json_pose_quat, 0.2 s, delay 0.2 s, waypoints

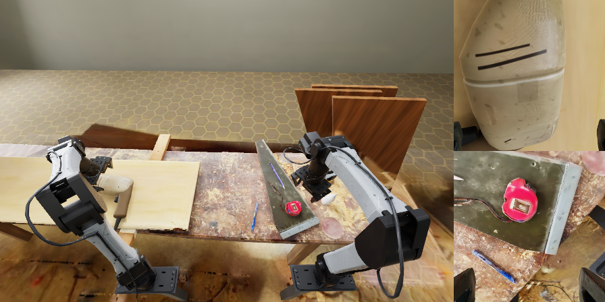R 242 -266 194, -1 0 -100, -86 -51 0, 76. L 356 545 139, 25 1 -97, 96 -15 25, 98. Camera -113 11 838, 66 1 -75, -1 -100 -2
{"right": {"position": [0.242, -0.266, 0.194], "rotation": [0.001, 0.869, -0.494, -0.002], "gripper": 0.076}, "left": {"position": [0.356, 0.545, 0.139], "rotation": [0.080, 0.752, 0.647, 0.098], "gripper": 0.098}}

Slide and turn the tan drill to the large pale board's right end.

{"right": {"position": [0.241, -0.266, 0.193], "rotation": [0.001, 0.870, -0.492, -0.004]}, "left": {"position": [0.353, 0.547, 0.137], "rotation": [0.082, 0.753, 0.645, 0.095]}}
